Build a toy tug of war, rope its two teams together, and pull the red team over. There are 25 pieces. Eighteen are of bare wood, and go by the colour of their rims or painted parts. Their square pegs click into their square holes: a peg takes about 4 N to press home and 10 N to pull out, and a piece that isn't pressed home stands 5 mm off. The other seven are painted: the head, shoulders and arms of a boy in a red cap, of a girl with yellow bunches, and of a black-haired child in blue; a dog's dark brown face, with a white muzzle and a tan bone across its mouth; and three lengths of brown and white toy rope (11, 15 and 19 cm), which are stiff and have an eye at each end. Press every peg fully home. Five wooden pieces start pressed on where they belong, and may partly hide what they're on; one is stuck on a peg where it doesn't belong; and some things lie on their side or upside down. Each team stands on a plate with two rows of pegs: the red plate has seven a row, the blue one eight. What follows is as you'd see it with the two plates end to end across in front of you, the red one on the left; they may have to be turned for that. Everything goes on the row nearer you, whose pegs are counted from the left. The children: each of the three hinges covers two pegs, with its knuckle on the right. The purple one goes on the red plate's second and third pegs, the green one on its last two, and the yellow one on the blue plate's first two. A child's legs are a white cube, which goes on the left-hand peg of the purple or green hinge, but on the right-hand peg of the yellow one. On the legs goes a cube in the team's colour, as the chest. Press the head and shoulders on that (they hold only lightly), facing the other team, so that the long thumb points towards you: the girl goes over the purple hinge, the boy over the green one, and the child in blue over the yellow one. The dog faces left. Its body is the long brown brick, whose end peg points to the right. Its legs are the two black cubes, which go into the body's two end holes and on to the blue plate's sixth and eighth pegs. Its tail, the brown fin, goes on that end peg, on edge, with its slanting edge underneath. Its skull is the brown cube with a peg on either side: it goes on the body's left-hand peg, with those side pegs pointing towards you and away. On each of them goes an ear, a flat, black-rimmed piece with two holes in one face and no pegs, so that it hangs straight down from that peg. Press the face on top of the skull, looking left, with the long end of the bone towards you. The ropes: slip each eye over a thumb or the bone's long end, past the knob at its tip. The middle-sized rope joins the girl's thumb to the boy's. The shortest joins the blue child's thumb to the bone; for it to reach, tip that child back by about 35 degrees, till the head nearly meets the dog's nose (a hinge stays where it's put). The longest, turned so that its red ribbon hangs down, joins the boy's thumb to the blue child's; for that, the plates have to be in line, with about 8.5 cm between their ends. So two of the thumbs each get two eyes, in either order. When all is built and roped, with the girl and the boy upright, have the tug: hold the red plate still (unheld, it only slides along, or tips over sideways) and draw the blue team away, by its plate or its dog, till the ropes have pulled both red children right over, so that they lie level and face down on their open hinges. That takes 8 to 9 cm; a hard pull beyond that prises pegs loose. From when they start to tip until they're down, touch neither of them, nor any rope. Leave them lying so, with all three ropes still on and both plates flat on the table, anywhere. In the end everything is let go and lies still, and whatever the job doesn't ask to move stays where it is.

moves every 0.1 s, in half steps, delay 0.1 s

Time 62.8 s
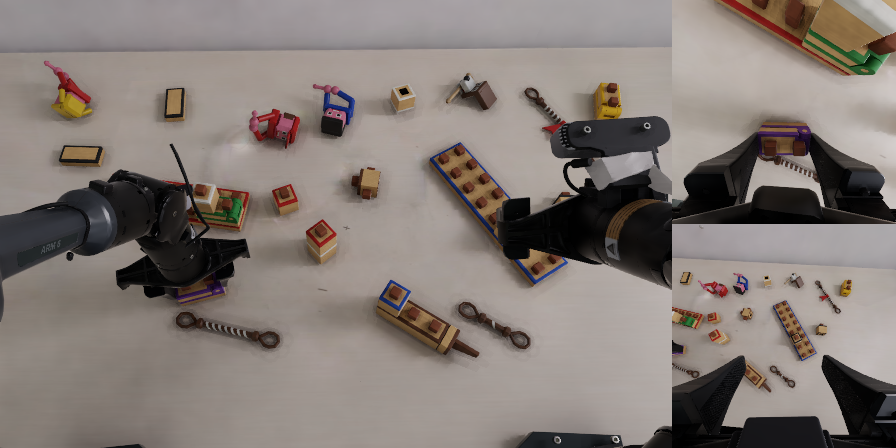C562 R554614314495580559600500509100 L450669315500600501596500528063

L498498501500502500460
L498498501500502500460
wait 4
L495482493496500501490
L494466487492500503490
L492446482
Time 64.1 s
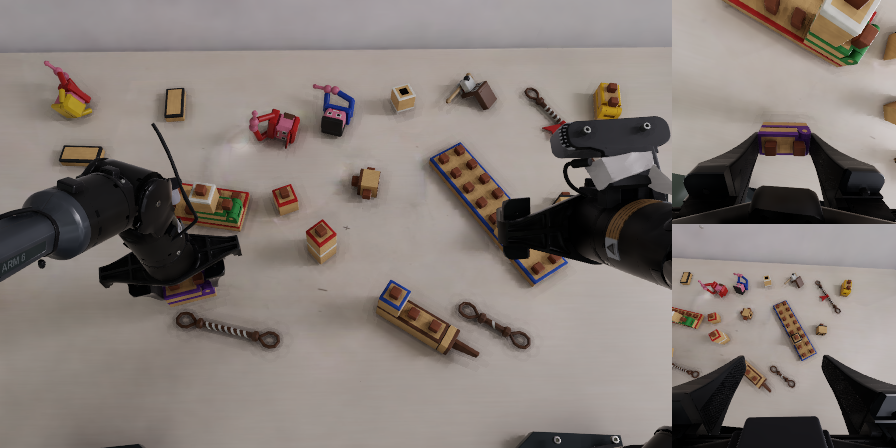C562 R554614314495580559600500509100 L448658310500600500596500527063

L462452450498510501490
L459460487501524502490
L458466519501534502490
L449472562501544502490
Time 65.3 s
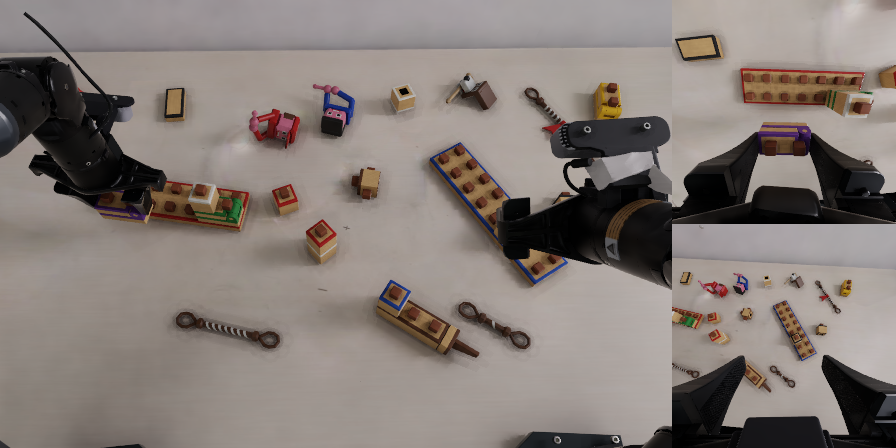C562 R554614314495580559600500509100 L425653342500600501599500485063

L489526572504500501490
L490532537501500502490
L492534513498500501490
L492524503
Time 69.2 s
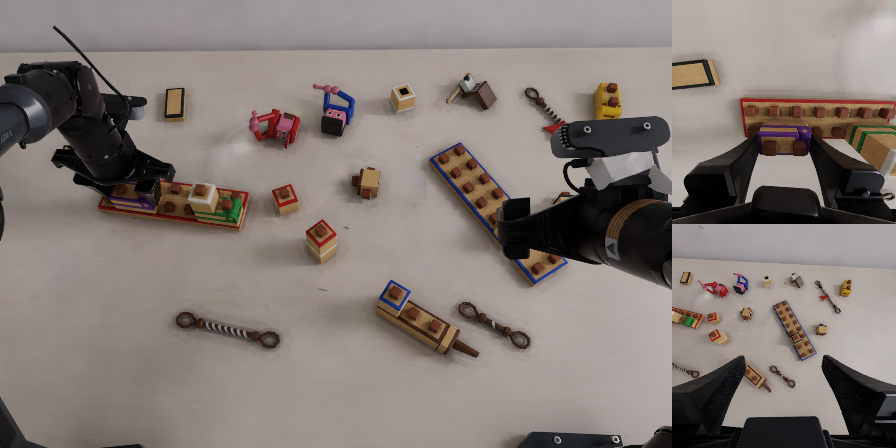C562 R554614314495580559600500509100 L423665349500600500599500485063

L501572449473500501490
L501566453475500500490
L501566453477500500490
L502540474485500501490
L502512493496500501490
L502504499500500500490
L501496504503500501490
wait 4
L501500502503500501517
L499500503503500501517
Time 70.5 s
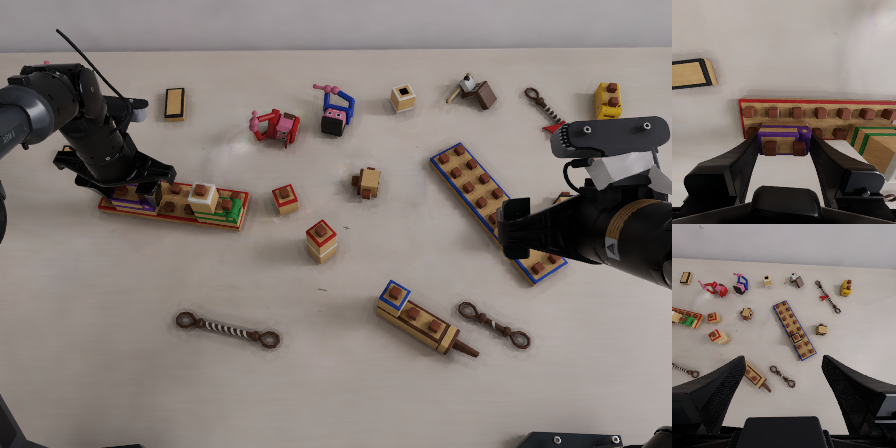C562 R554614314495580559600500509100 L423665349500600500599500484065

L499500503500500500514
hold
L504496499
L504496499
L504496499
L504496499
L503480490496500499500
L501462485493500498500
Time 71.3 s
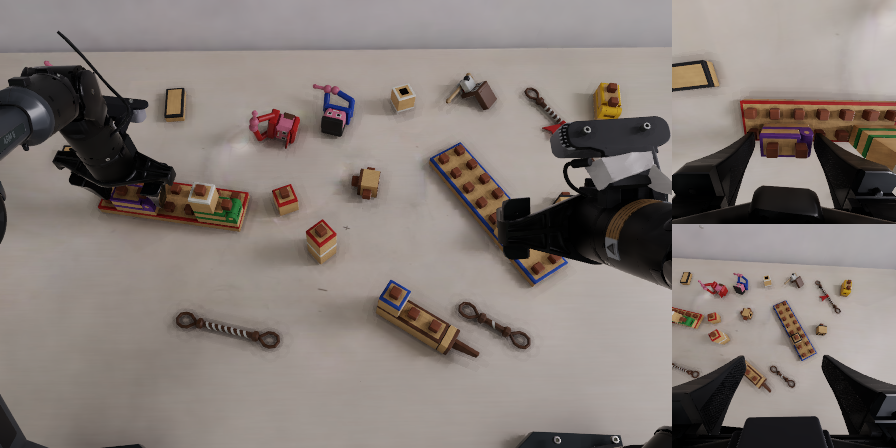C562 R554614314495580559600500509100 L422666349499600501599501484079

L502434493497500499500
L504408505506498500500
L510398509517500500500
L515400507523500500500
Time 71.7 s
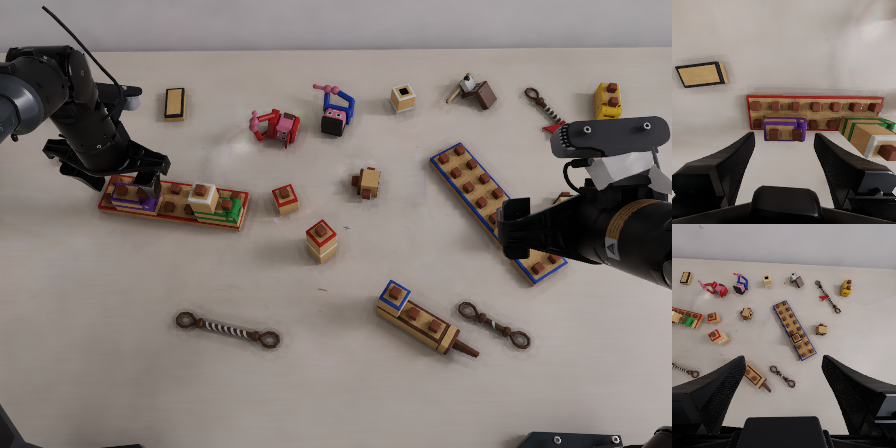C562 R554614314495580559600500509100 L423655349499600503599501484079

L539422501521506499500
L559444494516514499500
L595470486508526497500
L622484485506536498500
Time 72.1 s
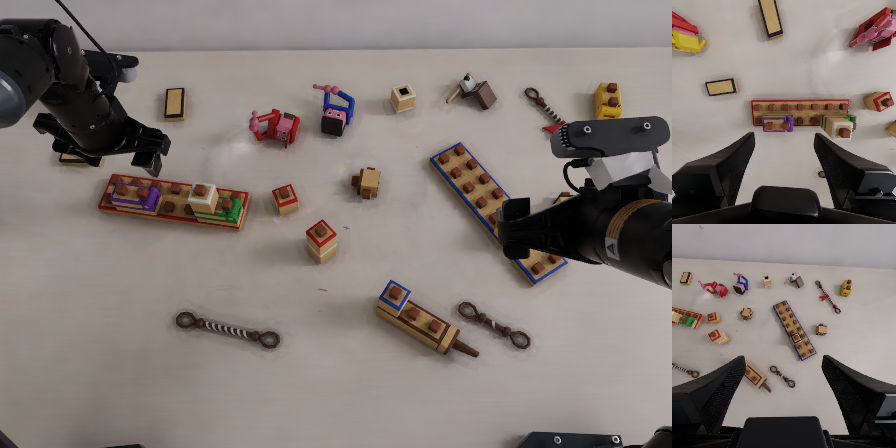C562 R554614314495580559600500509100 L430644349500599512598503478079

L643490480503544497500
L654492474505546496500
L653492466504548494500
L651492460504546494500
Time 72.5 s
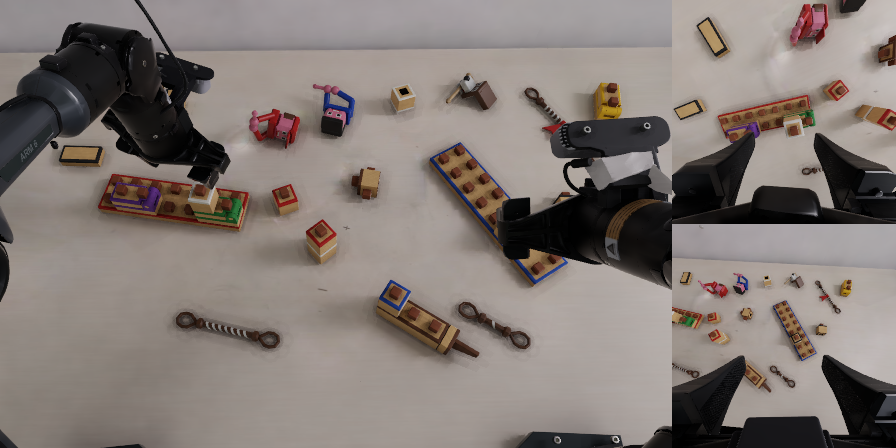C562 R554614314495580559600500509100 L454644345503599513589503455079

L649492448504546494500
L649490442504546492500
L635492445506542492500
L620494448506536492500
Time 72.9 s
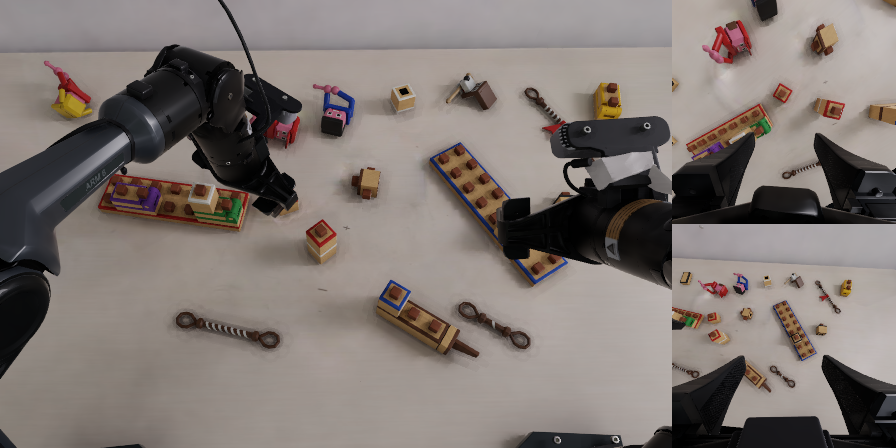C562 R554614314495580559600500509100 L477645336508599511574502433079

L595510467507524491500
L576524480509516490500
L551552489504508492500
L531578487
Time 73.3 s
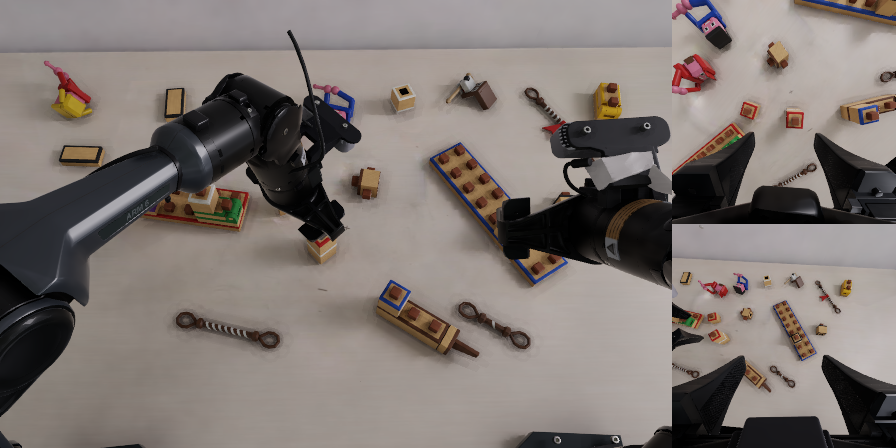C562 R554614314495580559600500509100 L490648332513598515566503425079

L514578487494502500500
L508568487494502502500
L507538491
L508518493
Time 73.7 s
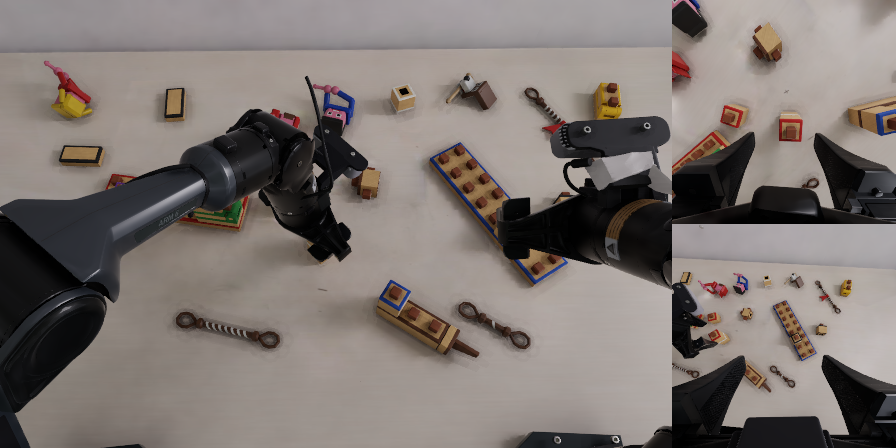C562 R554614314495580559600500509100 L490659330511599512566502425079

L507506495
L507504495
L507504495
L506504494
L506504494
L506504494
L505504496
L505504496
L505504496
L505504496
L505504496
L511518501501502497478
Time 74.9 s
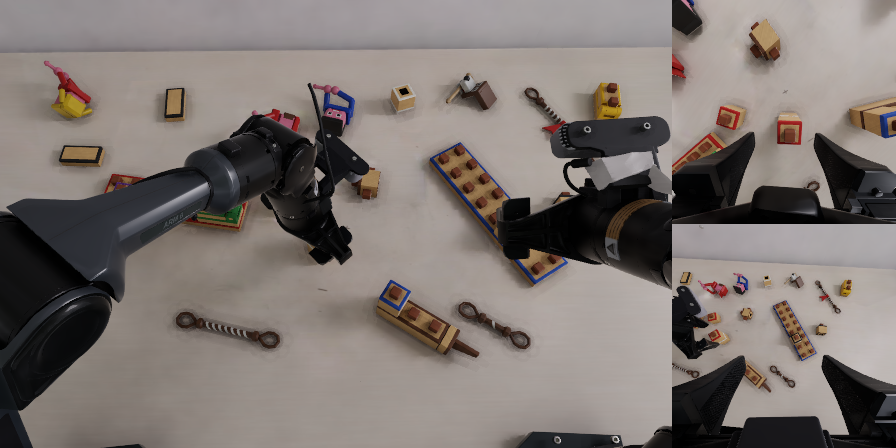C562 R554614314495580559600500509100 L491659330512599512565502424079

L518532504502502495478
L516546503501502497489
L513552500
L508546497498502501500
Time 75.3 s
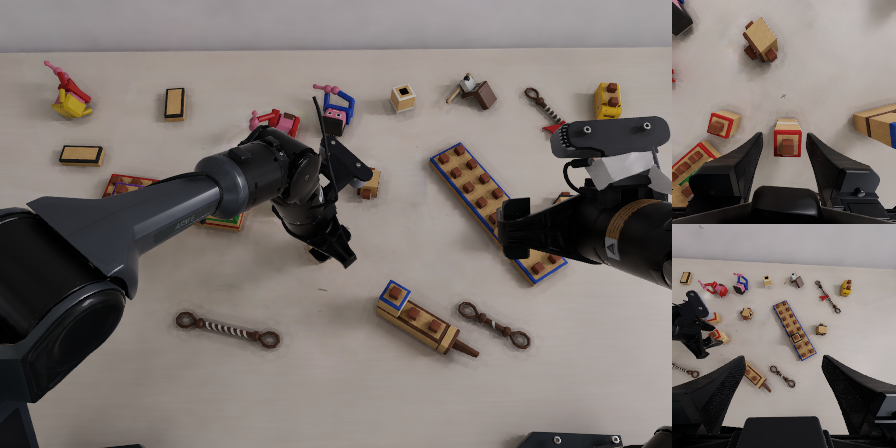C562 R554614314495580559600500509100 L493665331513598513565502424057

L503538497496500501500
L503522497
L501512497
L504504499
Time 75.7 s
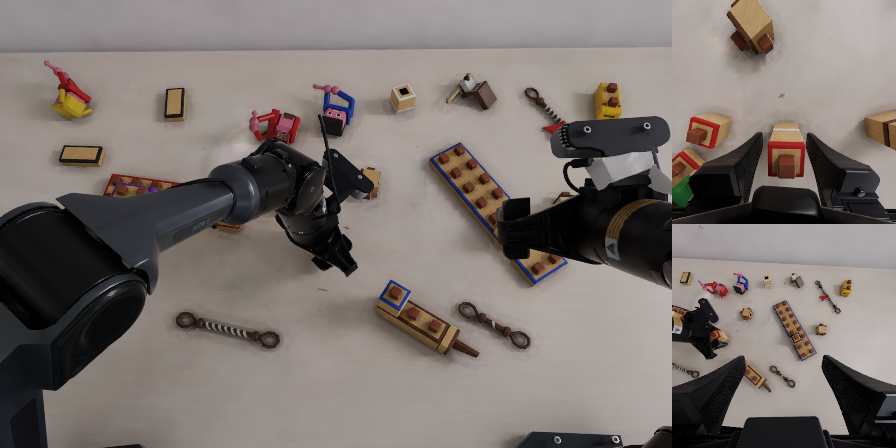C562 R554614314495580559600500509100 L493670330512599512565501424057

hold
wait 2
L502500499499500498460
L502500499499500498460
L502500499500502500460
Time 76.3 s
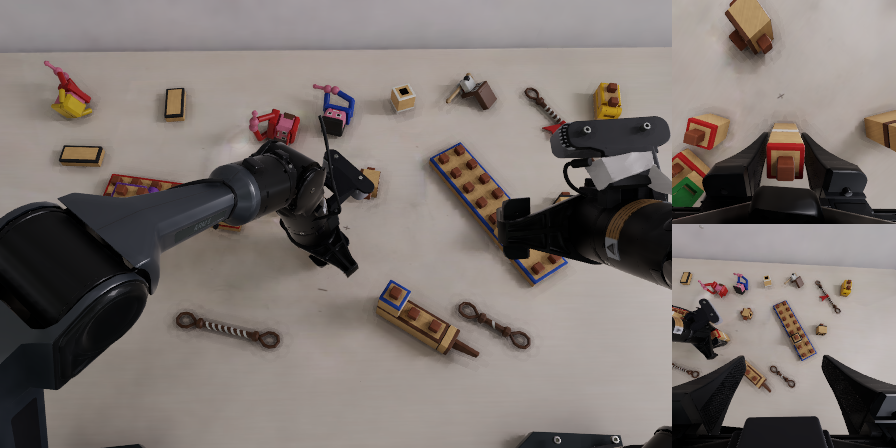C562 R554614314495580559600500509100 L493670330513599512565500424031

L500500500500502500469
L500500500500500500469
L500500500500500500469
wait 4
L493484492497500503490
L488468485493500505490
L486432484491502505490
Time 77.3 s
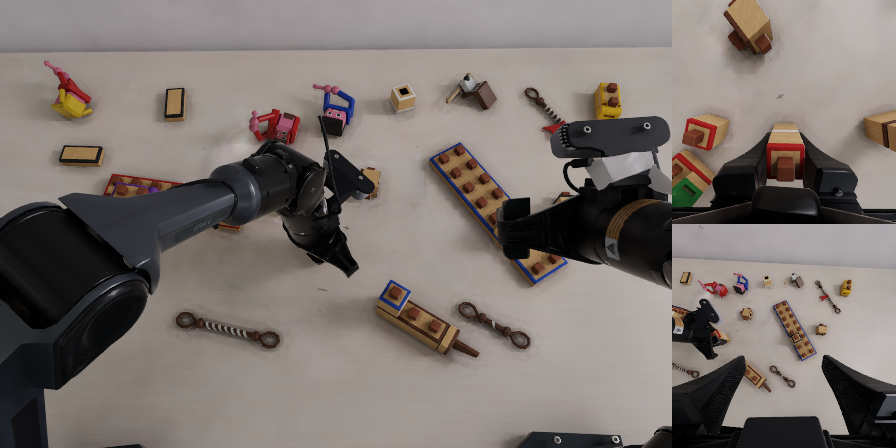C562 R554614314495580559600500509100 L493670330512599510565500424031

L485396488493502505490
L484372503500502500490
L481366511506502498490
L470384519506500498490
